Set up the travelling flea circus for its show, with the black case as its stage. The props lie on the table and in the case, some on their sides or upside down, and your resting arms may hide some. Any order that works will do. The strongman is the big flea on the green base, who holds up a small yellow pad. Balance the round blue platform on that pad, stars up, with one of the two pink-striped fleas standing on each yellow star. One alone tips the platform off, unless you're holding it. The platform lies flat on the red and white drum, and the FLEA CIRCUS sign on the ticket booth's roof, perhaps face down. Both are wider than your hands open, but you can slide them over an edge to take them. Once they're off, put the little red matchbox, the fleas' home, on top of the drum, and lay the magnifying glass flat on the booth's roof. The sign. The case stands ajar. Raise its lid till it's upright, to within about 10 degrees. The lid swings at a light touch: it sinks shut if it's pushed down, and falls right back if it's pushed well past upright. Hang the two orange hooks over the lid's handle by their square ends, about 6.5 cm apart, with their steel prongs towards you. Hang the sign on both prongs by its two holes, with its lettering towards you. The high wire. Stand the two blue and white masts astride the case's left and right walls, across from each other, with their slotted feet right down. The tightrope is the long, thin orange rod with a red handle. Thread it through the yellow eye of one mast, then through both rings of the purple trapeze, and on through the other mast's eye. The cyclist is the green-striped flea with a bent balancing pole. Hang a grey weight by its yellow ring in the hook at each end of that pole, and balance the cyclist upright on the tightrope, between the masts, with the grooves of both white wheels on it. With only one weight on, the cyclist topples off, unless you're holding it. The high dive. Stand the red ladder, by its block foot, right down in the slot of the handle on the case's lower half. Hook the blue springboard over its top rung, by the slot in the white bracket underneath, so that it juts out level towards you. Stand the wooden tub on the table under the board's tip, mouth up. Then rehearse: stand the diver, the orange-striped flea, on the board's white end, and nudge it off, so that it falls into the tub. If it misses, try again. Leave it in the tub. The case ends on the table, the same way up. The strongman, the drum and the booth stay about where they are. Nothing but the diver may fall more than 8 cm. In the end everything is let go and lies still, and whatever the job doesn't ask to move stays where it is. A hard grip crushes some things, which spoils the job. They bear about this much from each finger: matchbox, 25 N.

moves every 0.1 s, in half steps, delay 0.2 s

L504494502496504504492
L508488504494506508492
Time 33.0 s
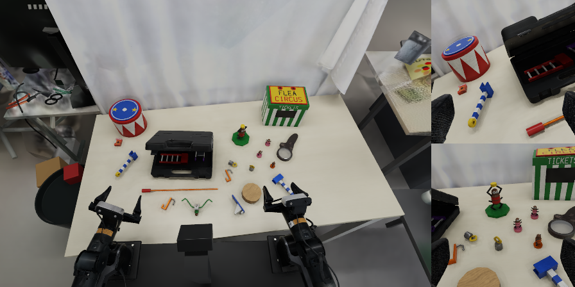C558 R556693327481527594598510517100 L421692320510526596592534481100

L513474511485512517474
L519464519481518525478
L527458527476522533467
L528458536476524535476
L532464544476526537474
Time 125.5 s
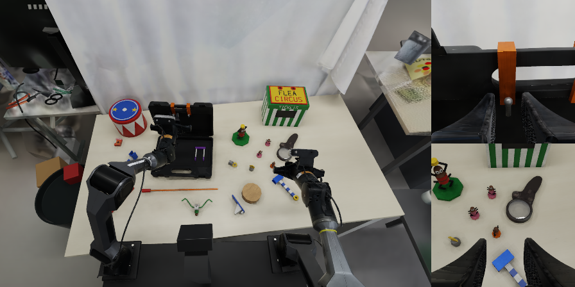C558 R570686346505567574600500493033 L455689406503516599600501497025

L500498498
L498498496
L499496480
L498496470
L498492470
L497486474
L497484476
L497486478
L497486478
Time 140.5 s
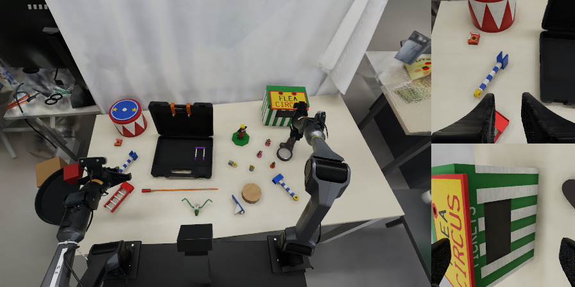C558 R590702412511567574497574433098 L408685339493567574600500510025

R535480524531504488500
R531476524531502488500
R523474525534498492500
R515472525537492490500
R503470522538488494500
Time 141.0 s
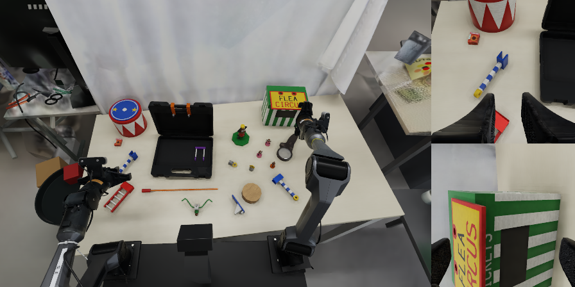C558 R597701416519554582501584445098 L408685339493567574600500510025

R495470520540484496500
R481470517540480502500
R471470512540478504500
R464472506536474508500
R460472500532474508500
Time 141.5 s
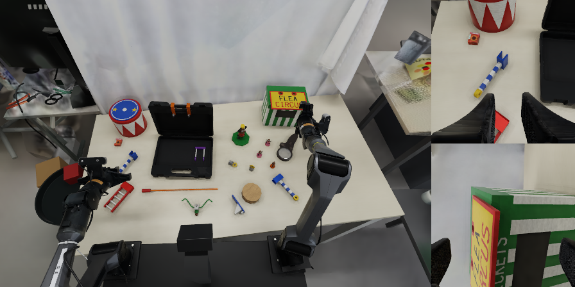C558 R597701419512535593506593464098 L408685339493567574600500510025

R464474496528478507500
R468476496524482507500
R474476497520484507500
R478476495518486507500
R480476493516488507500
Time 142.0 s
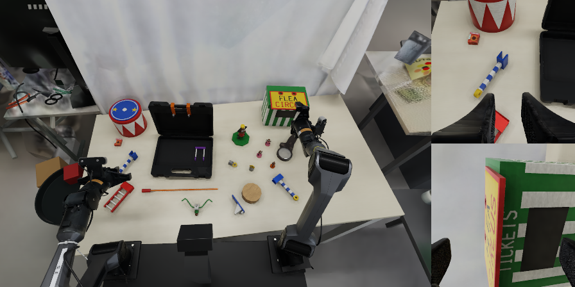C558 R590700419497522598505598478098 L408685339493567574600500510025

R480478493516488507500
R484478495514490505500
R488478495514492503500
R494478496512496503500
R496478498510498503500
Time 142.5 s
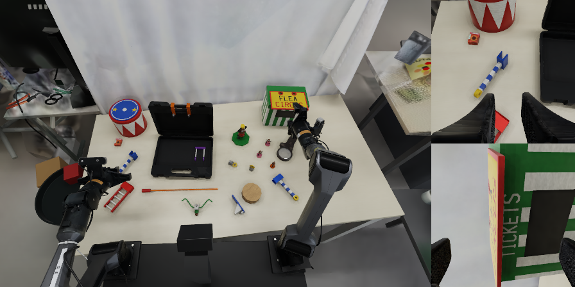C558 R587700418489517598502599483098 L408685339493567574600500510025

R498478498510498501500
R500478498510498501500
R498478498510498501500
R498482500508498500500
R500488500
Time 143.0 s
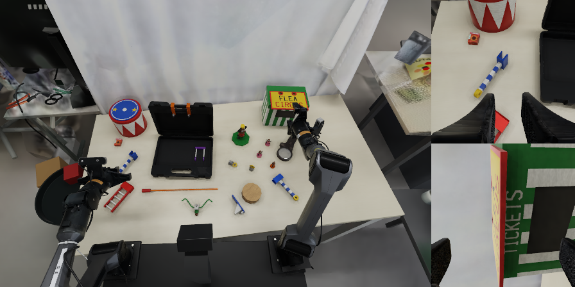C558 R586699418487515598501599485098 L408685339493567574600500510025

R500492500
R500494500
hold
hold
R498498506502500500494
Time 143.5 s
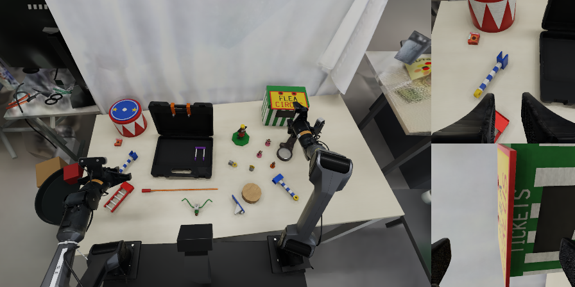C558 R586698418487512598501599488098 L408685339493567574600500510025

R495500512506500500494
R493504524512500501476
R494506532516500501478
R494504530514500501489
R495500528512500501477
R495498526512500501478
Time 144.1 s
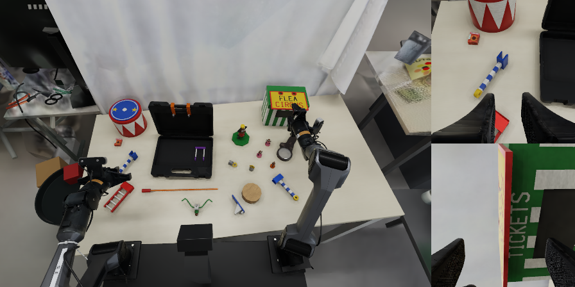C558 R586699421487507599501600493072 L408685339493567574600500510025

R495496526510500503489
R493498520508500502500
R493498520506502502480
R495496522504502500480
R495496520502500500490
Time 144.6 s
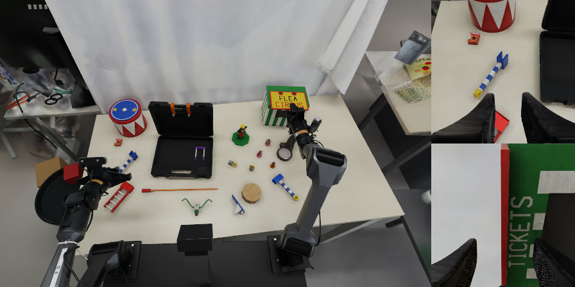C558 R586699424486501599500600499045 L408685339493567574600500510025

R495496516502500500494
R497502512500500500494
R495504510
R496504508
R496504508
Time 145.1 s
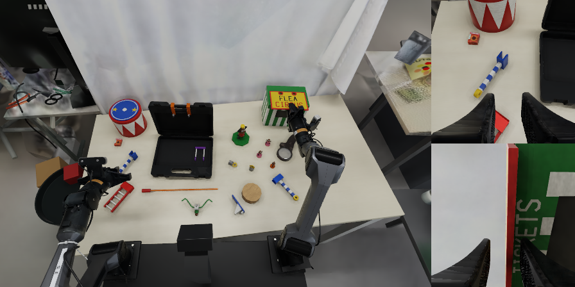C558 R586698427486499599501600501026 L408685339493567574600500510025

R496504508
R496506506498502502474
R498506504498502502474
R502504502498502502489
hold
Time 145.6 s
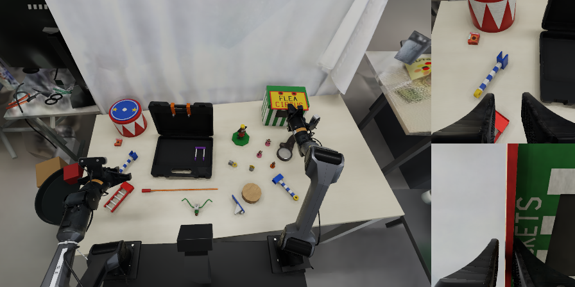C558 R585699427486499599500600501008 L408685339493567574600500510025

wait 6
R500492500
R500486500
R488468501502500500496
R476450503506498500496
R440428507514498499496
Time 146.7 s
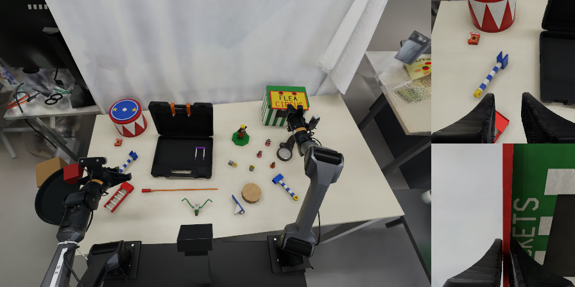C558 R585699428487501599500600499005 L408685339493567574600500510025

R409414509520498497496
R386410506524498497496
R378412499524498495496
R392426492520500497496
R411436485518502497496
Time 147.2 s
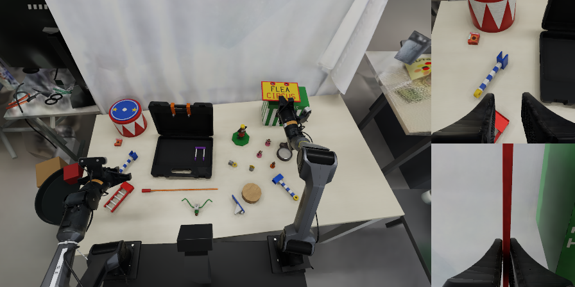C558 R570686430486492599500600508005 L408685339493567574600500510025

R421442484518502499496
R447454485514502499496
R445454481514502499496
R437450477514502501496
R431444472516502501496
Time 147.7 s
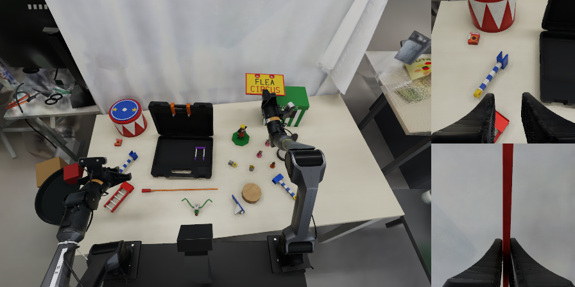C558 R552677429486484598500599516005 L408685339493567574600500510025

R443452477514502499496
R443454473514502499496
R440454467512502501496
R434450462512504503496
R446456469512502501496
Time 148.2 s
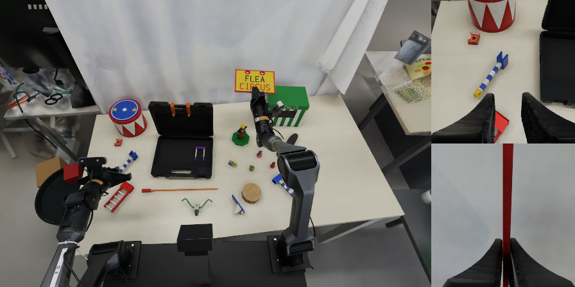C558 R540670426488479597499598521005 L408685339493567574600500510025

R448460465510504501496
R442460459510504501496
R438456453510506503496
R450464459508504500496
R452466457506504500496
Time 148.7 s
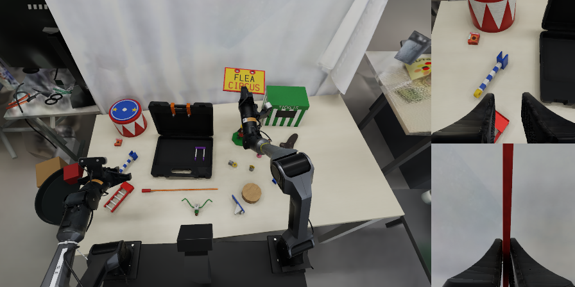C558 R527665420490476597497597524005 L408685339493567574600500510025

R451468451504504502496
R447468445504506502496
R456472454
R457476450502504500496
R455478444500504500496
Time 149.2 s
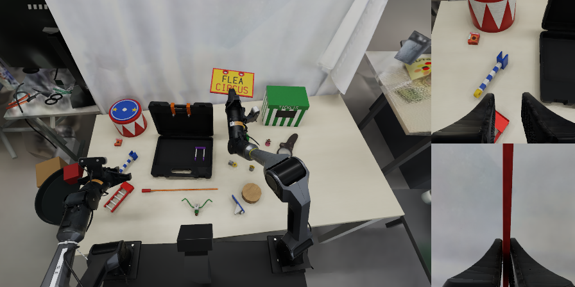C558 R514660412491476597495597524005 L408685339493567574600500510025

R451478437498504502496
R463480450
R465484446498504498496
R463488440496504498496
R460490432494504498496
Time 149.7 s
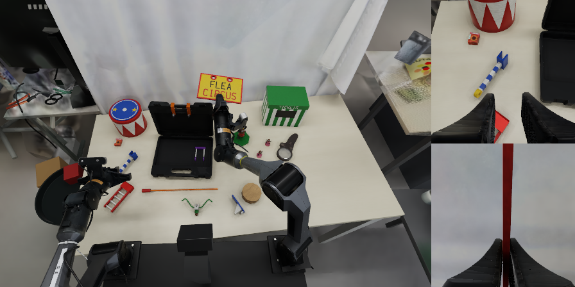C558 R503658402492479598492598520005 L408685339493567574600500510025

R469490444
R471496444496502498496
R467500438492502498496
R462504432490502495496
R471500446494500496496
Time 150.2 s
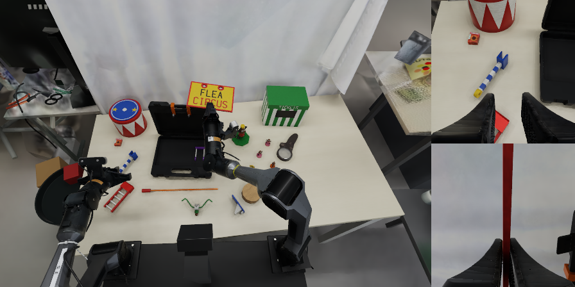C558 R494658391492486599492599514005 L408685339493567574600500510025

R468506454492500496496
R462512456492500496496
R453518451490500493496
R462510462494498494496
R458518468492498494496
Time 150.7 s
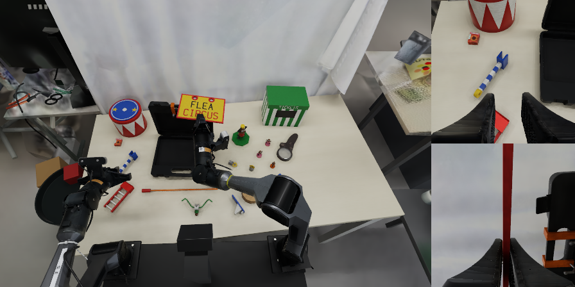C558 R485662380490495599492600504005 L408685339493567574600500510025

R452524467492498494496
R442532463488498493496
R454526467492498494496
R454526469492498492496
R450526469492496492496
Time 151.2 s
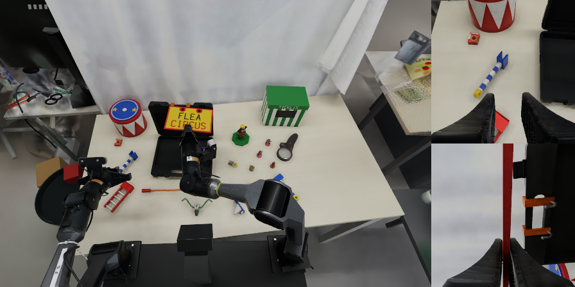C558 R473668372486504599494600495005 L408685339493567574600500510025

R448528469490496491496
R457524482492498494496
R468522498494498494496
R483516517
R491510528
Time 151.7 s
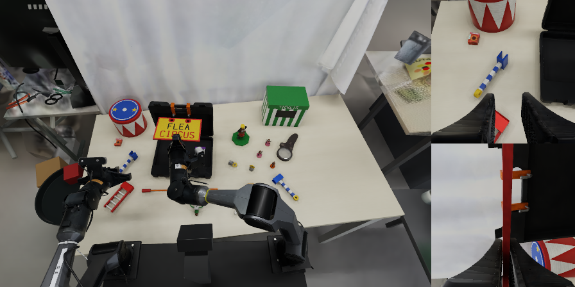C558 R463674366484512598497599487005 L408685339493567574600500510025

R498506534
R502502532
R500500528504500496496
R499496518506498496496
R497496518506498496496
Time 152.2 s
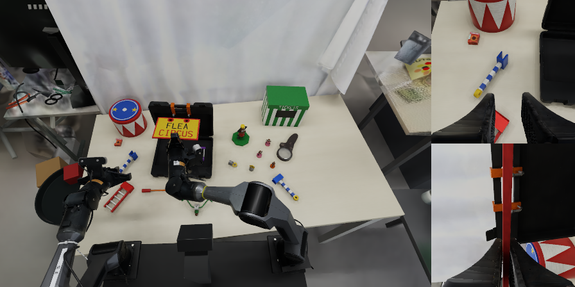C558 R462677371484515598497599484005 L408685339493567574600500510025

R497496518506498496496
R499496522504498496496
R499496518
R499494514
R499494512506498496496
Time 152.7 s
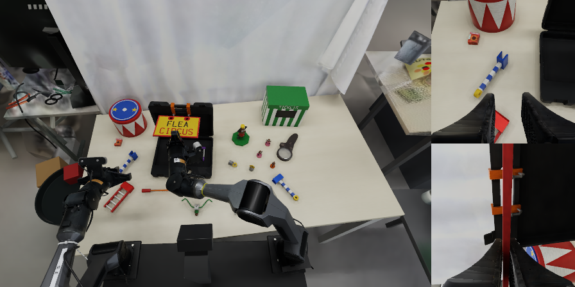C558 R462678374484515598498599484005 L408685339493567574600500510025

R499492510506498496496
R500492508506500496496
R498494506
R500494504
R500492504
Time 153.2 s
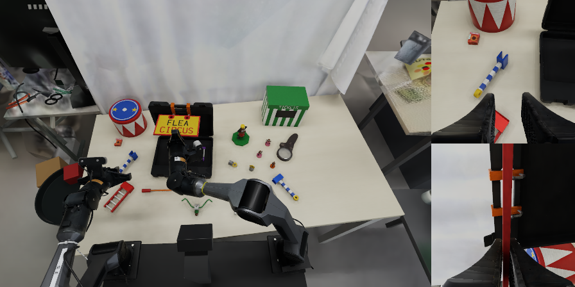C558 R462678375484515598498599485005 L408685339493567574600500510025

R502492504
R502494504
R504496502
hold
hold
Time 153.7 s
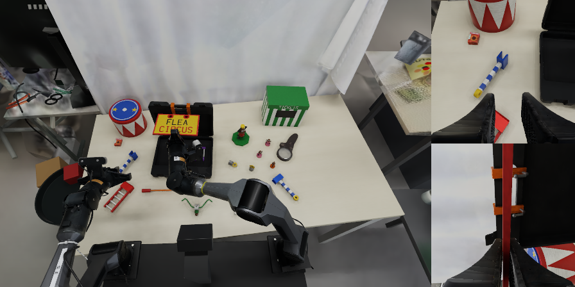C558 R461677375483513598499599486005 L408685339493567574600500510025

hold
hold
hold
hold
hold
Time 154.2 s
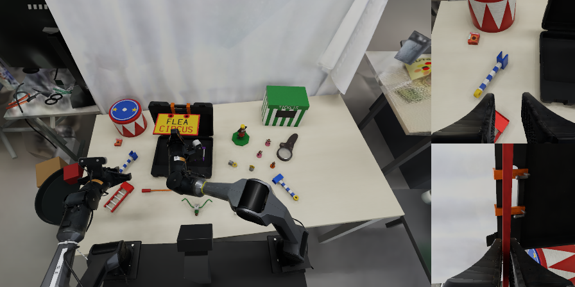C558 R462677376484513598499599487005 L408685339493567574600500510025

R500502502
R500504506
R501506512
R501510516498498502496
R499508512
R495508510
R491512510
R489514509
R489514509
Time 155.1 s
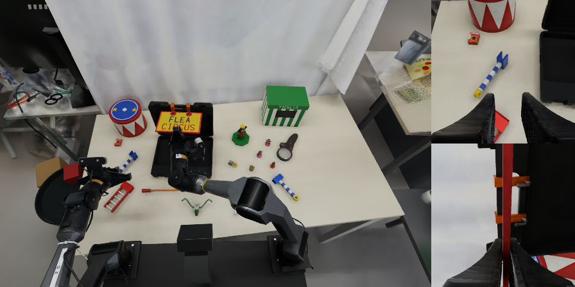C558 R463677378485512598500599488005 L408685339493567574600500510025

R489512509
R490508507
R490506505
R490504501
R490504499
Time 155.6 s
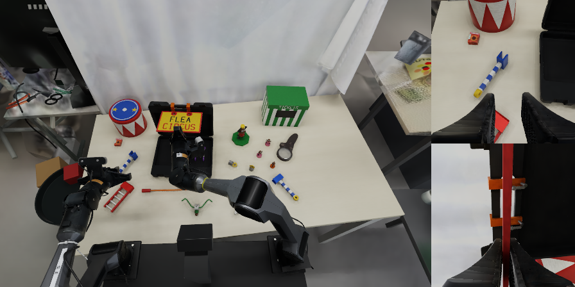C558 R464680381485513598500599487005 L408685339493567574600500510025

R490502499
R490502499
R492502500
R494502500
hold
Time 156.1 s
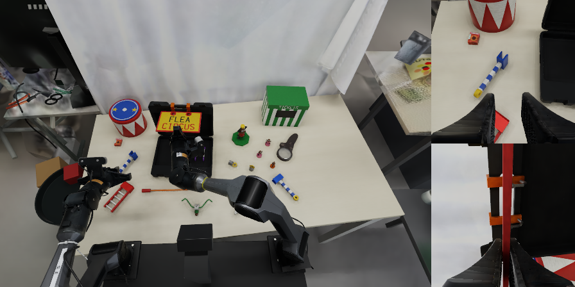C558 R463680381484513598499599486005 L408685339493567574600500510025

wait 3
R500500500
R500502500500500498496
R500506500
R500508500
R500512502
R500516502
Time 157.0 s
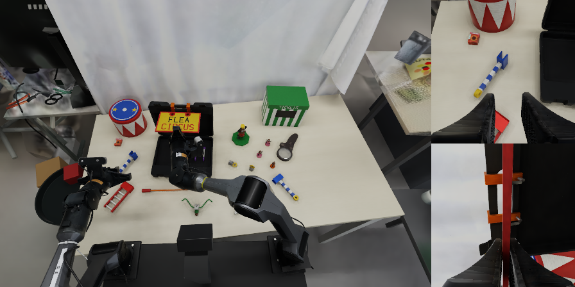C558 R462680381483514598499599486005 L408685339493567574600500510025

R502520502
R502524500
R502524498
R504522498
R506516498
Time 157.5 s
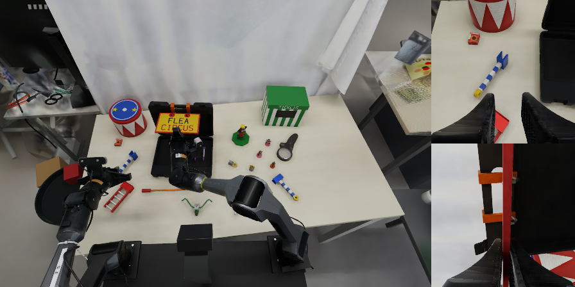C558 R461683381483513598498599486005 L408685339493567574600500510025

R506512498
R506508498
R508508498
R508508498
R508508498
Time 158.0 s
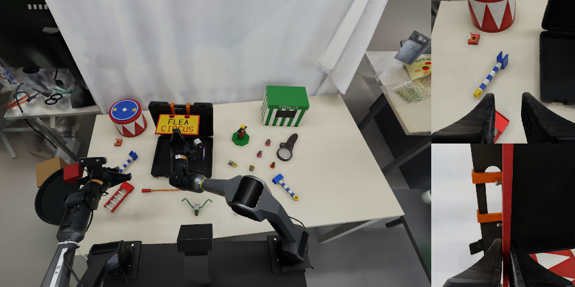C558 R461684381482514597498599486005 L408685339493567574600500510025

R506506498
R504504500
R504504500
R502504500
hold
